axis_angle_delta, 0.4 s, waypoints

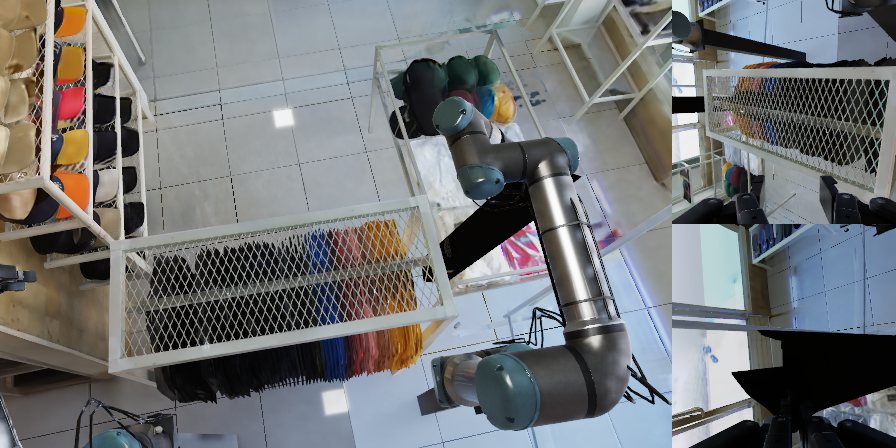R 416 -551 1026, -9 -67 -74, 9 74 -67, 9. L 360 550 1045, 13 -64 -76, 1 77 -64, 49. Camera -63 -19 2039, 39 -8 -92, -20 -98 0

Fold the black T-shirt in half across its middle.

right position: 1.1 1.3 -0.4; rotation: 0.94 0.34 0.00 9.0; gripper: 0.1
left position: 0.0 0.0 0.0; gripper: 5.0
